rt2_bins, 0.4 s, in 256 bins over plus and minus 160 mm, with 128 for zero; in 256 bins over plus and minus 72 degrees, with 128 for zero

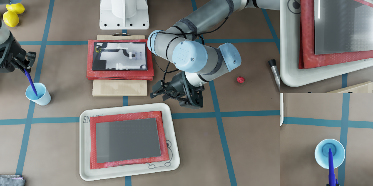R 458 -357 170, 0 0 -100, 3 -100 0, 12. L 552 124 98, 1 -54 -84, 2 -84 54, 61. Camera 850 2 799, -41 7 -91, 6 100 5

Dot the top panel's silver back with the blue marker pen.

0 128 128 138 128 128 128 255 122 128 129 128 128 128 80
